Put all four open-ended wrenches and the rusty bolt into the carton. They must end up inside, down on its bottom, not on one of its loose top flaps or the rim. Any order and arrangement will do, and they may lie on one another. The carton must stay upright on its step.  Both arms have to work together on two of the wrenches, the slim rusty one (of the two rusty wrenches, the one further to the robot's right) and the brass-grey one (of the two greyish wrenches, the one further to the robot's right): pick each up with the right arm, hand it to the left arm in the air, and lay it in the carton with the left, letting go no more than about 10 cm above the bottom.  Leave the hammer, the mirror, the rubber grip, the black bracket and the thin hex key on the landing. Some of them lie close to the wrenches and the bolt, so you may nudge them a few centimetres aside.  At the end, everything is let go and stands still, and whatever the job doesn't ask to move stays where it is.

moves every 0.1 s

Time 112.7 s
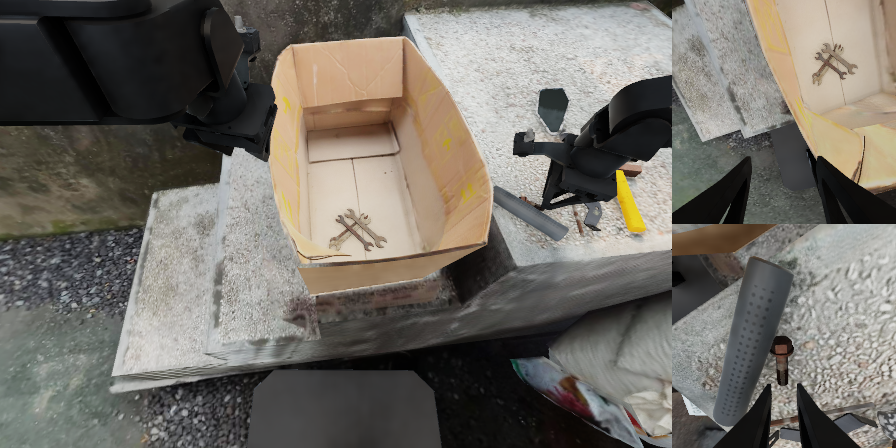C560 R589605322498600500540501592019e633515274 L471578324503598519598501479050e402516297

R500508501
R501507500
R501506500
R501507500
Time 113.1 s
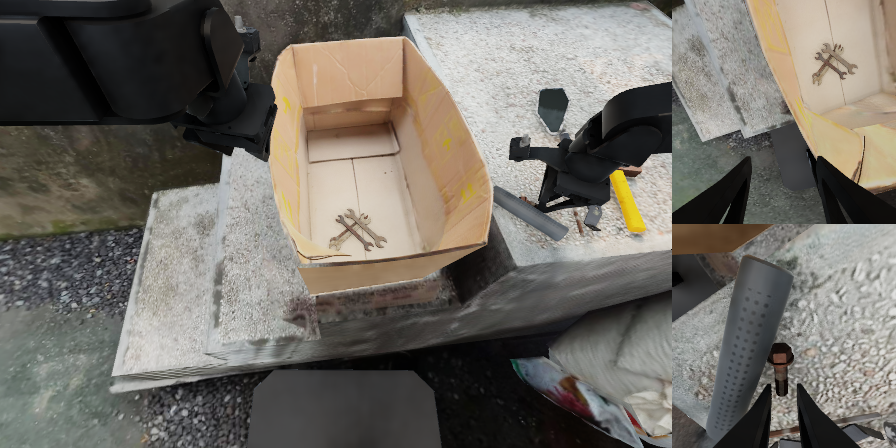C560 R589608322498600500540500592019e633516275 L471578324503598519598501479050e402516297

R500507500
R500504500
hold
hold
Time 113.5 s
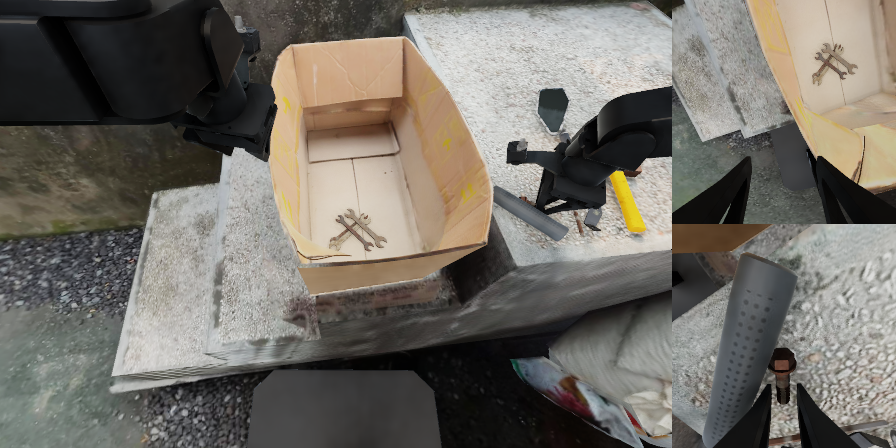C560 R589610322498600500540501592019e632517276 L471578324503598519598501479050e402516297

hold
R501500502501499499481
R501500502501499499481
R500498500500499500492
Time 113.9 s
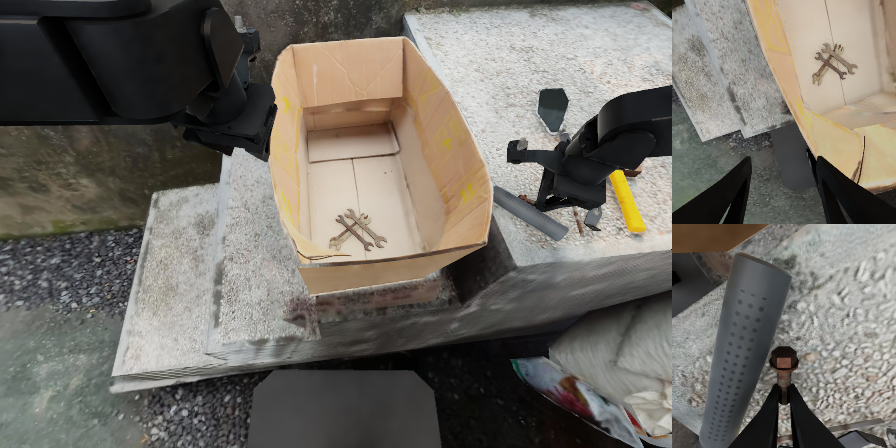C560 R589609322499600501540500592008e632517276 L471578324503598519598501479050e402516297

R499497500500499500493
R500497501500500500493
R499497501
R500498501
R500497501
R499497501
R500497501
R499497501
R499497501
R500497501
R500497501
R500497502
R500498501
R500497501
R499489501
R500481501
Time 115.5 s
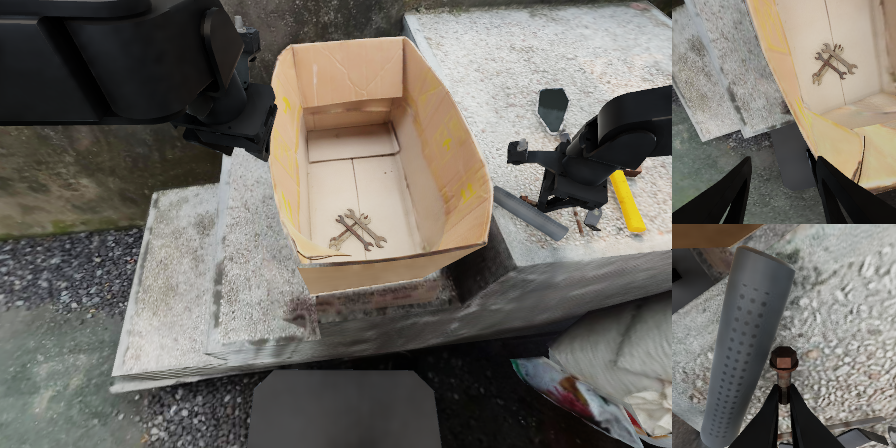C560 R590609322500600499539501592008e633516275 L471578324503598519598501479050e402516297

R498465502502501500493
R498451503503502500493
R491445504503502501493
R484443507504503501493
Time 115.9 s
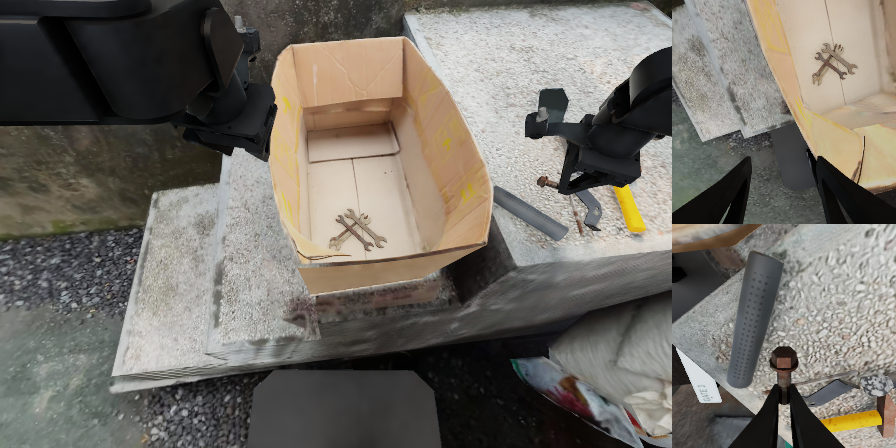C560 R590594322503600498544500590008e634510273 L471578324503598519598501479050e402516297

R469454512505503501493
R458465516505502501493
R442481519502500501493
R433488523503500500493
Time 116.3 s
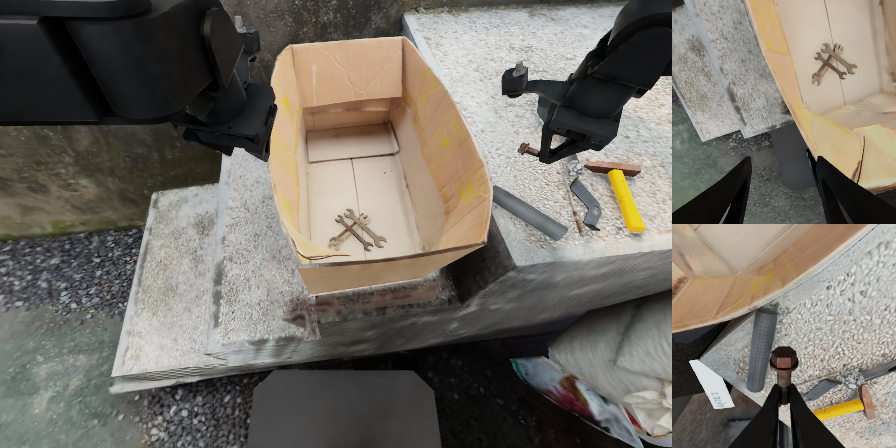C560 R576585330505600502552496585008e627507280 L471578324503598519598501479050e402516297

R431492524503500500493
R432495522502501500493
R436498524501503500493
R437499526501503500493
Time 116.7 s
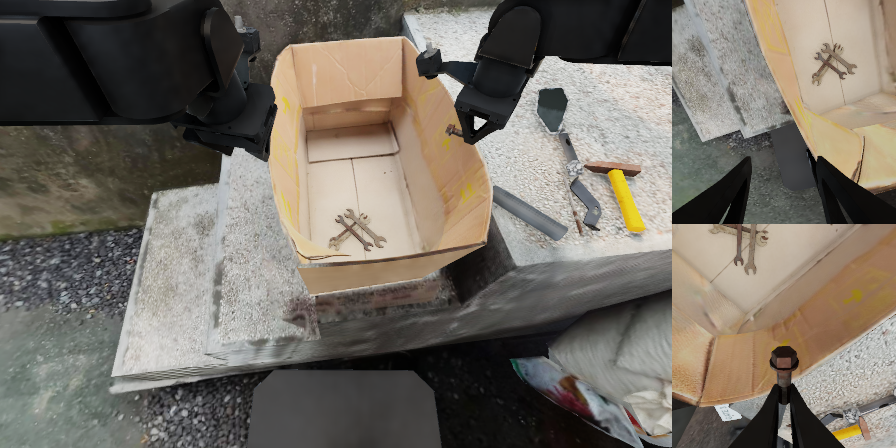C560 R550584338507600504555493583008e609507298 L471578324503598519598501479050e402516297

R439499527502504500493e442495535
R440499526502505500493e439493531
R454509523502504497493
R463518521502505498493
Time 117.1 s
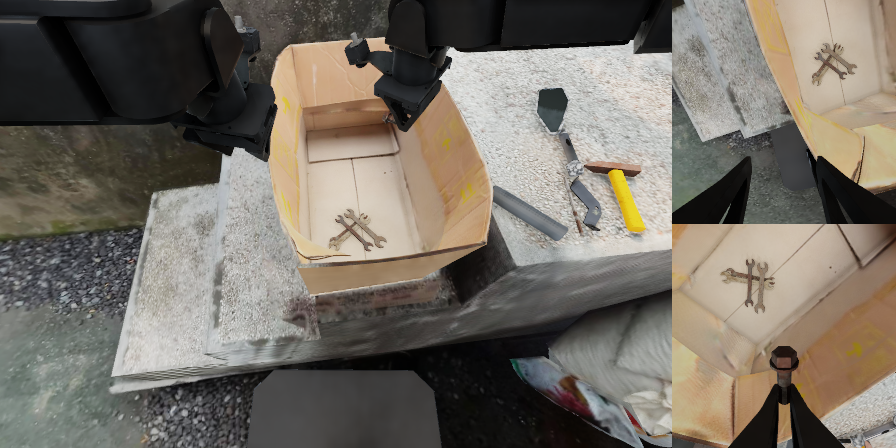C560 R527587347508600506559491580008e587509310 L471578324503598519598501479050e402516297

R479537514501506498493
R490554506500506498493
R499563501500505498493
R502564501500504498493
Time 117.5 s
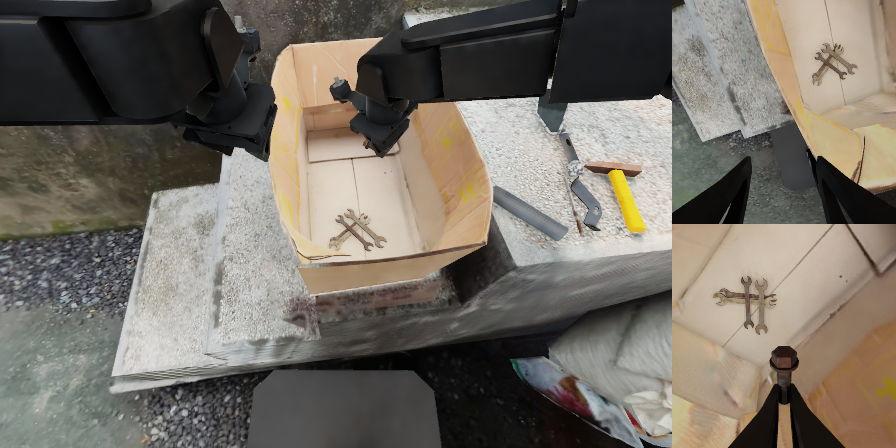C560 R522608349509599506565489575008e577522313 L471578324503598519598501479050e402516297

R503564501500502498493
R502564502
R502563502
R504563503
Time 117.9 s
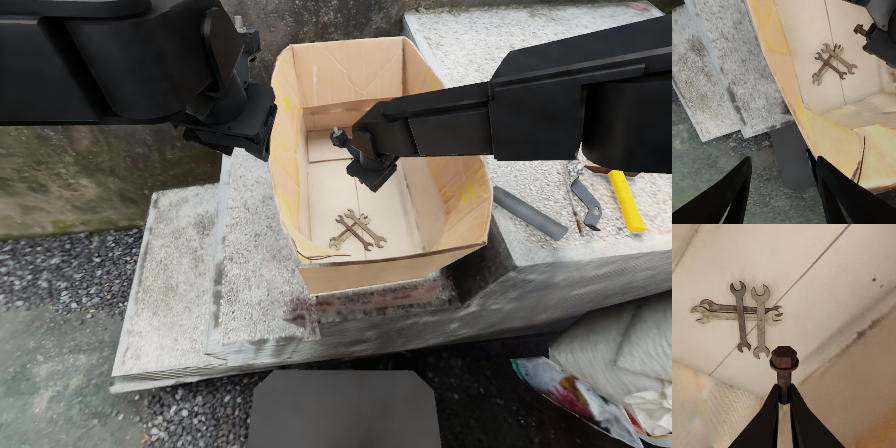C560 R521634349509599505565490575008e569539312 L471578324503598519598501479050e402516297

R504559503e480546490
R505555504501502498493e479544488
R502545503500504501493
R501532507501503500493
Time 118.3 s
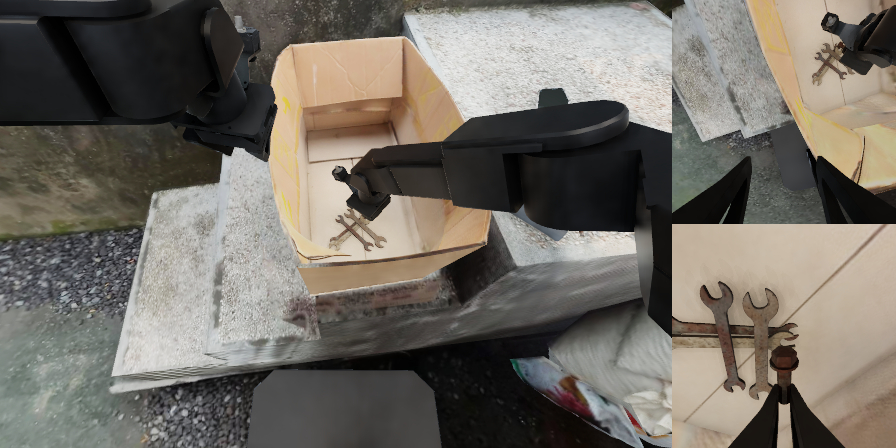C560 R523656347511599504565490575008e561554308 L471578324503598519598501479050e402516297

R501517510
R503510509
R503503506
R501501502
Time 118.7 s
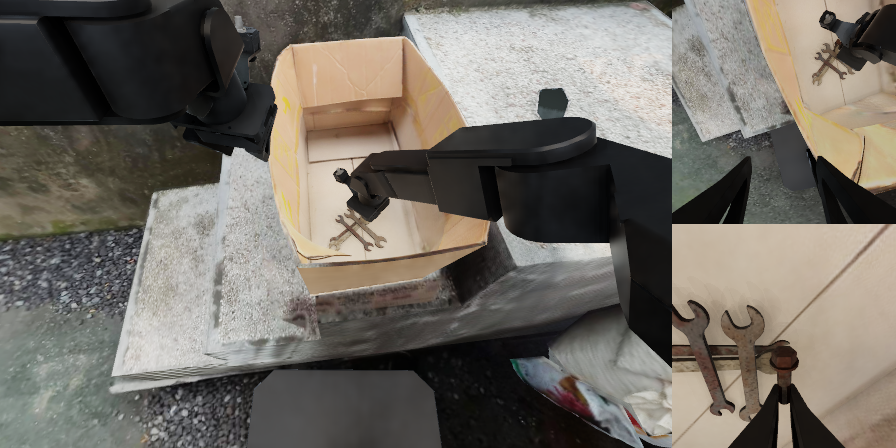C560 R523661349511599506567488574008e556558307 L471578324503598519598501479050e402516297

R498499501
R498498501
R498498501
R498498501
R498498501
R498498501
R498498501
R498498501
R498499501
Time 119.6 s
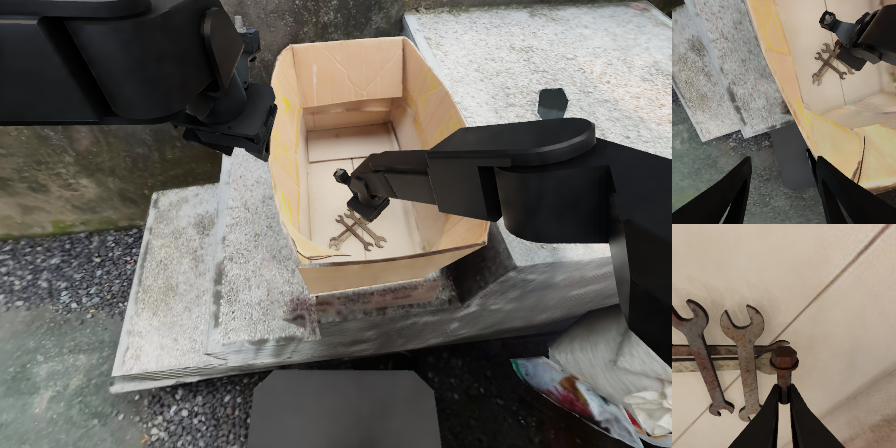C560 R523661349512599506566488574008e556558307 L471578324503598519598501479050e402516297

R498499501
R498498501
R499498501
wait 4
R499499501500500500523
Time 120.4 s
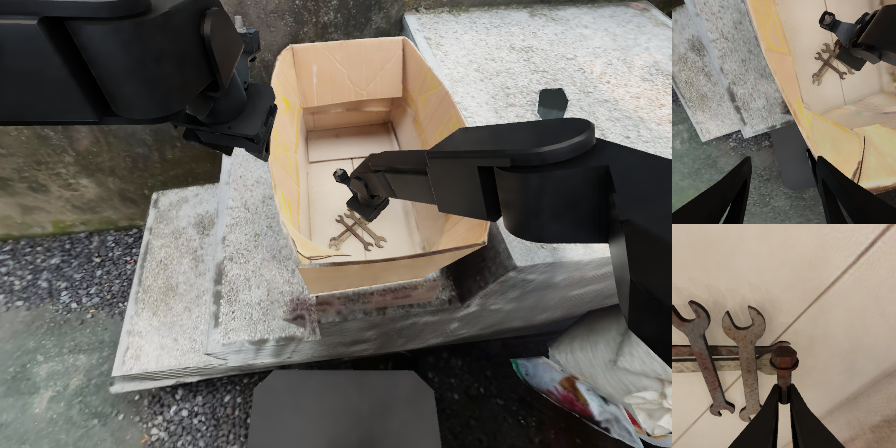C560 R523661349511599506566488574010e556558307 L471578324503598519598501479050e402516297

R499499501500500500523
R499499501500500500518
hold
hold
